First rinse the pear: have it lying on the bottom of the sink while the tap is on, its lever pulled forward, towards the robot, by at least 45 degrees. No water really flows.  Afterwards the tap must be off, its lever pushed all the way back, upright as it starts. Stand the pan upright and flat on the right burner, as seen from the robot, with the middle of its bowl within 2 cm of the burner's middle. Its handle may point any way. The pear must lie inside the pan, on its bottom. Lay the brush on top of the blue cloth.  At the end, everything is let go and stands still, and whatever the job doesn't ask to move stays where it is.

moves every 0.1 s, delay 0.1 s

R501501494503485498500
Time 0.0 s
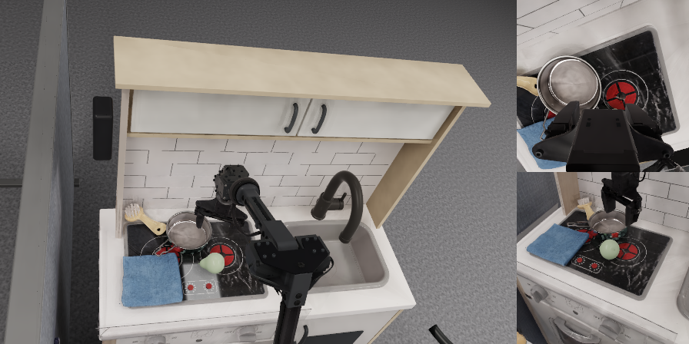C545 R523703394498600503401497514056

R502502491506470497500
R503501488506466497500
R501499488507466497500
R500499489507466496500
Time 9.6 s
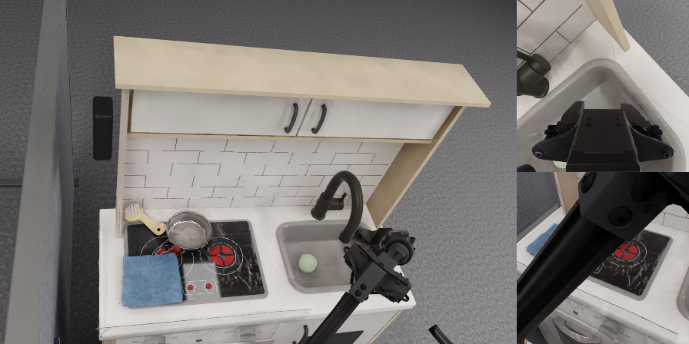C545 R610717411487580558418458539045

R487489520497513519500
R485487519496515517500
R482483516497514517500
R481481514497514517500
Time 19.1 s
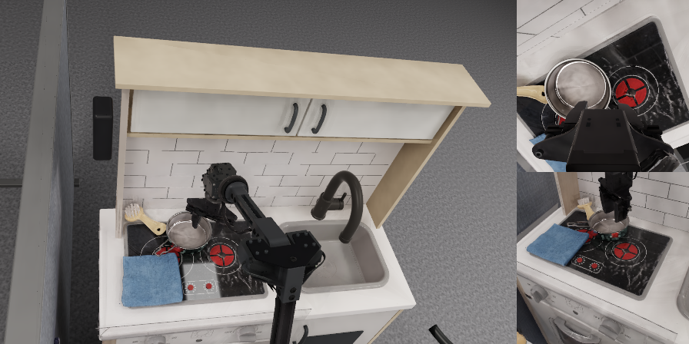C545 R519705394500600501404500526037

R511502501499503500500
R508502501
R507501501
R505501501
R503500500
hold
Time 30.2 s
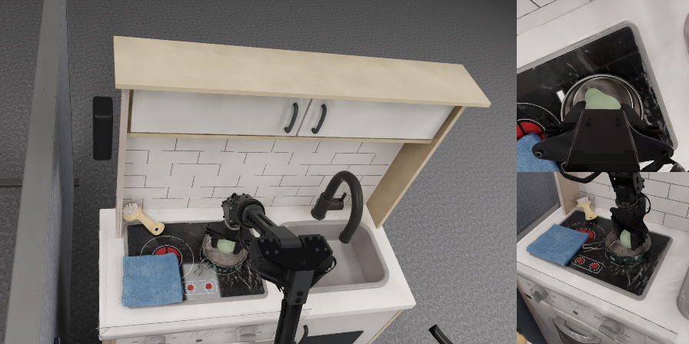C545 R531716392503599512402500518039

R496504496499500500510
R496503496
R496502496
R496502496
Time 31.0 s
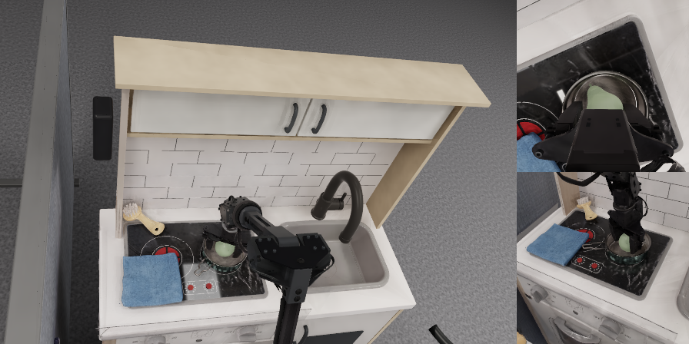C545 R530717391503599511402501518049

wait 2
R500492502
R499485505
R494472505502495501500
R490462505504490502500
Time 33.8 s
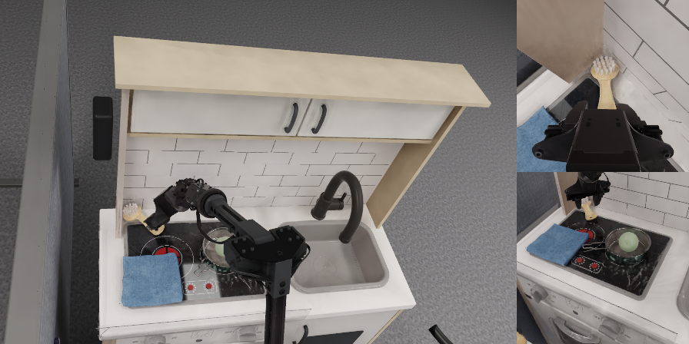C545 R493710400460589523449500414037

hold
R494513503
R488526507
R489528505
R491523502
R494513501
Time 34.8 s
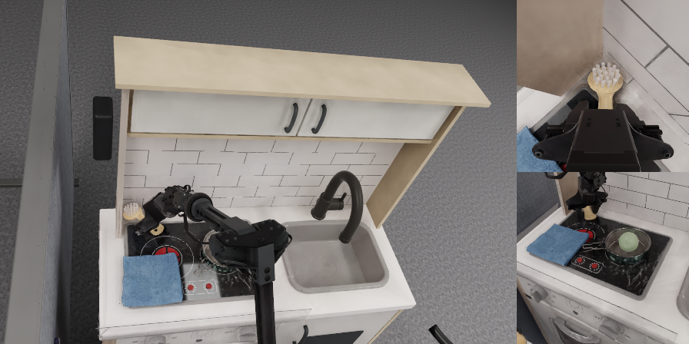C545 R488720403460589523450500414031

R500502499500500500493
R500502499500500499493
R501502499500500499493
R500501499500500500493
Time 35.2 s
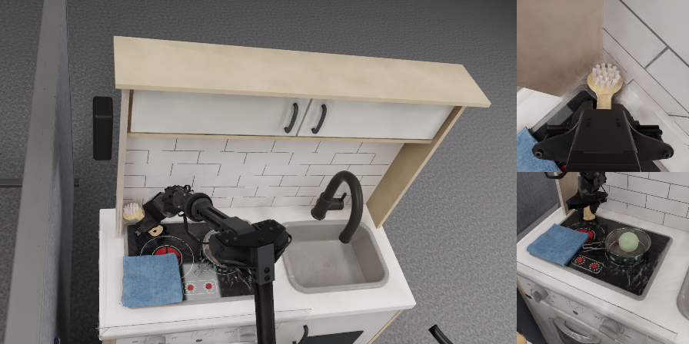C545 R488720403460588524450500414024

R500502499500500500493
R501501500500500499495
R500500500500500500506
hold
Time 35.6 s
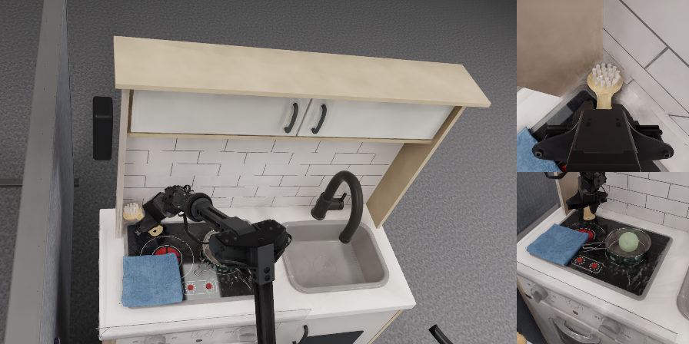C545 R488720403460588524450500414024

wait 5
R500492500
R501484500
R503477494
R506473489
R505471491
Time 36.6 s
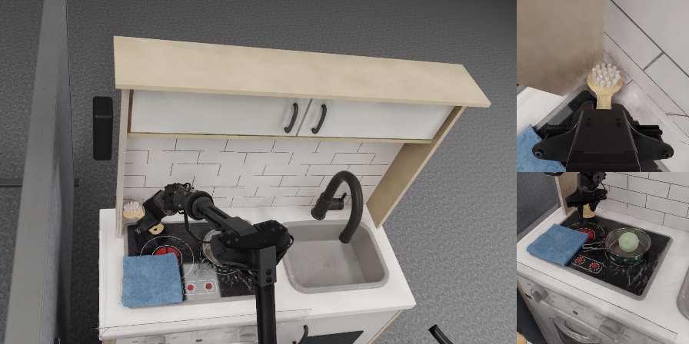C545 R489715402460588524450501413024

R506478492
R504487495
R503493498
R503496499
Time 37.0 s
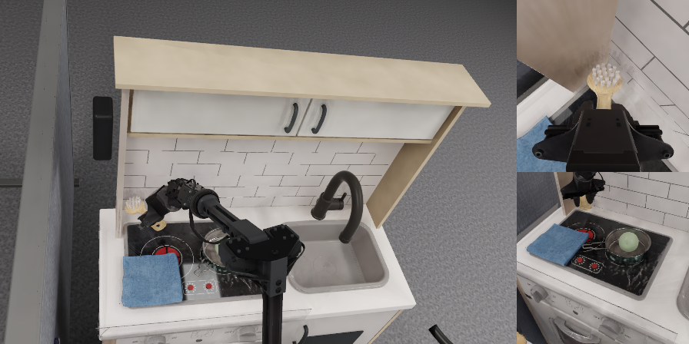C545 R489710400459588525450501413024

R502496499
R502496499
R503496499
R502497500
R501498500
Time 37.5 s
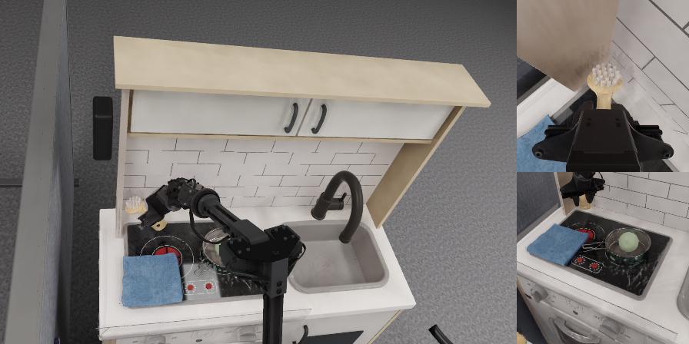C545 R489709400459588524451501413024

hold
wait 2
R505501480500505500500
R509502459500510500500
R509499450501511500500
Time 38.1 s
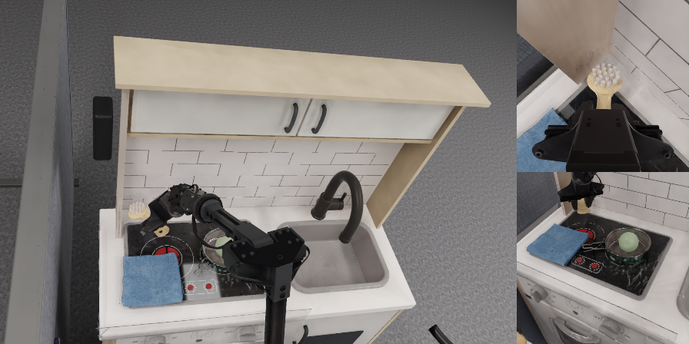C545 R494711392462589526442499418024

R506495449502509500500
R504496452502507500500
R503496456502507501500
R500505473502503501500
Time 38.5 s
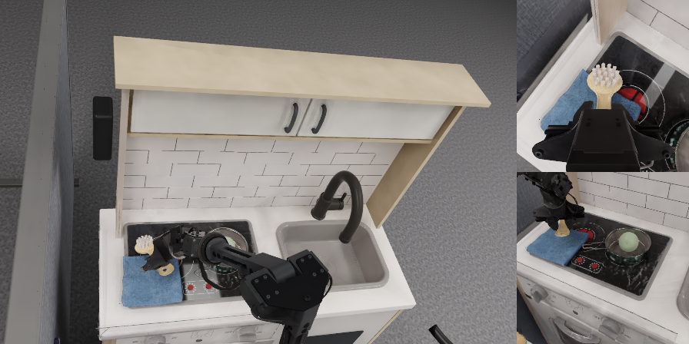C545 R498711372468589531429499430024

R496513489
R497515497
R498514497
R500513497
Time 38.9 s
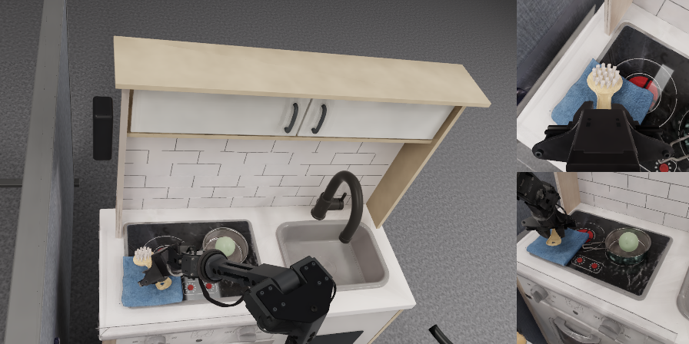C545 R497714370466588534430500429024

R500510498
R499507499499499499518
R499505499499499499518
R499503499500500500511
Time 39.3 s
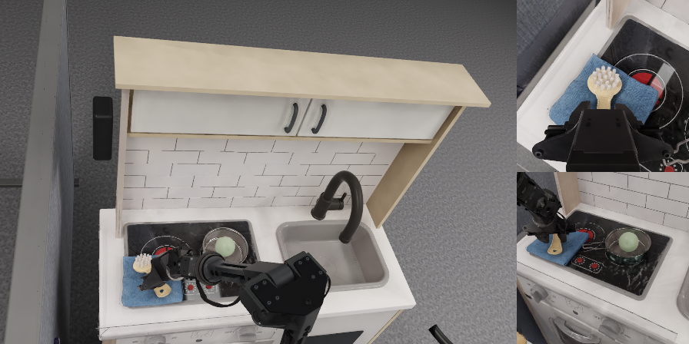C545 R497716370466588534430500429040

R499502500
R499503499
R499503500
R499502500
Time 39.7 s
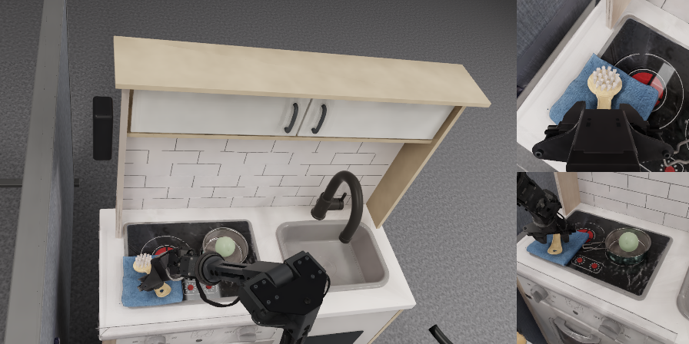C545 R497716370466588534430500429041

hold
hold
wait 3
R508481505498502498500
R517463509495505496500
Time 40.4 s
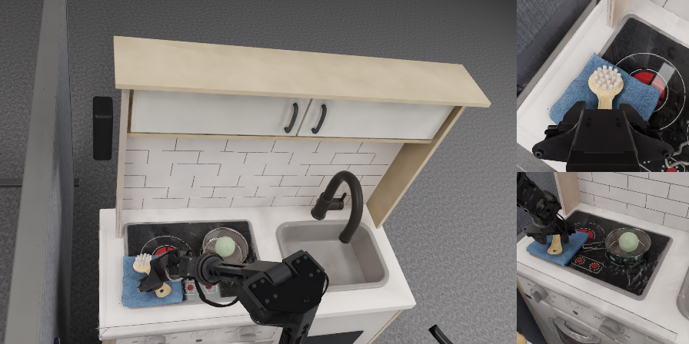C545 R498717368469591529430499428041

R525458523494510494514
R529457540494516493514
R531467538493516492507
R528473533494514493500
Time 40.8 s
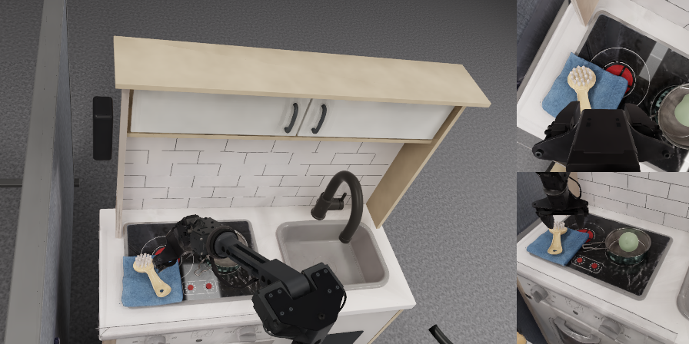C545 R506701378482596522421499439055

R519485519497508496500
R510496509500504499500
R506500502
R505500502
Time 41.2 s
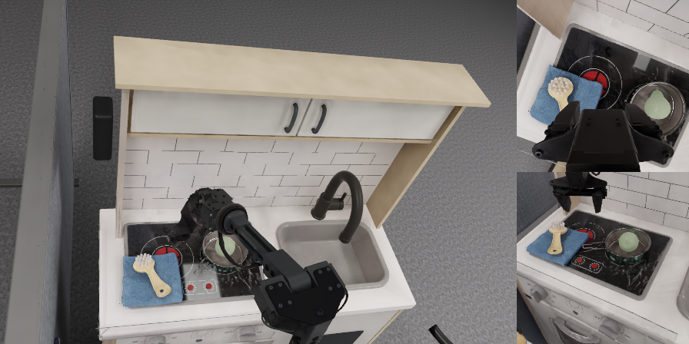C545 R509697382486597521417500444055

R505499502
R505500502
R504500501
R503500501
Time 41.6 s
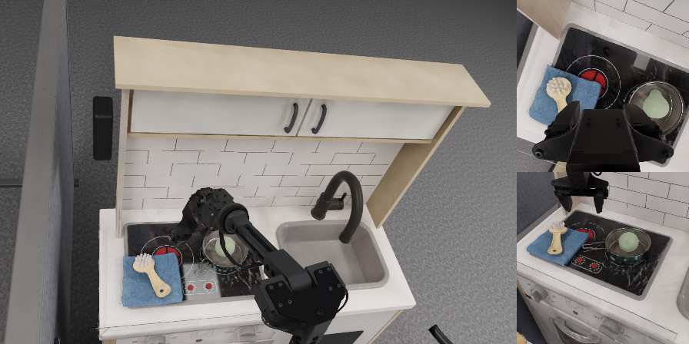C545 R510697382486597521417500445055

hold
hold
hold
hold
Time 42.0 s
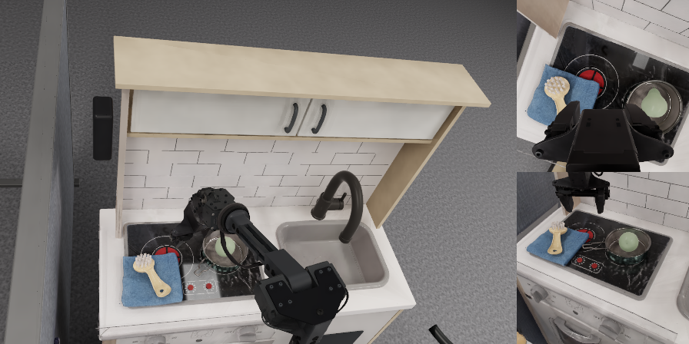C545 R511698382487597521417500445055

hold
hold
hold
hold
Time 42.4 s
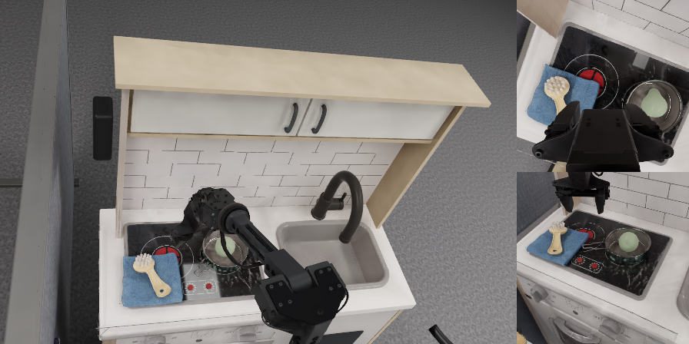C545 R511698382487597521417500445055

hold
hold
hold
hold
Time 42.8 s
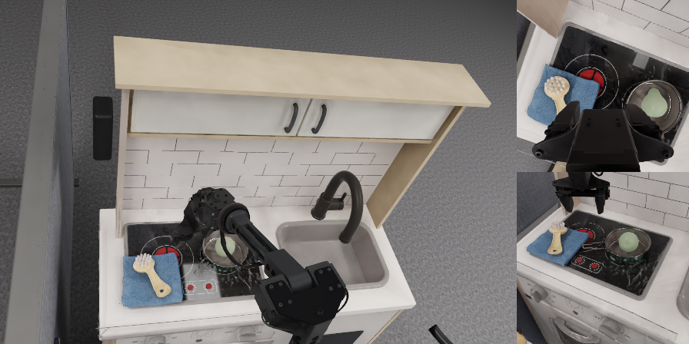C545 R511698382487597521417500445055

hold
hold
hold
hold
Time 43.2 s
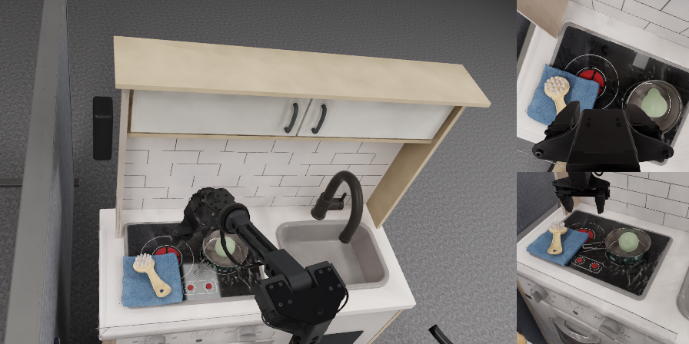C545 R511697382487597521417500445055

done
